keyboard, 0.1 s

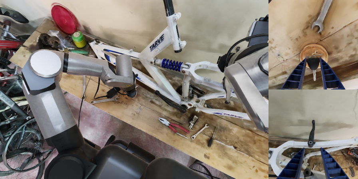R 343 398 215, 47 75 47, 87 -30 -40, 41. L -32 763 232, 2 100 0, -54 1 84, 34. Camera 809, 0 95 31, 100 0 0

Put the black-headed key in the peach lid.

R> a1 r2 x1 L> x13
